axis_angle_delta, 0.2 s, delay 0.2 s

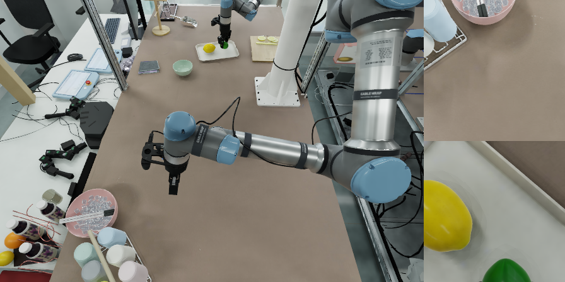R 336 -439 52, 1 0 -100, -58 -81 0, 50. L 514 780 287, 18 1 -98, 3 -100 -1, 88. Camera 365 1116 1010, 3 -57 -82, -100 -4 -1

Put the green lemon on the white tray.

right position: 0.0 -0.1 -2.1; rotation: -0.86 0.08 -0.51 0.1; gripper: 2.9
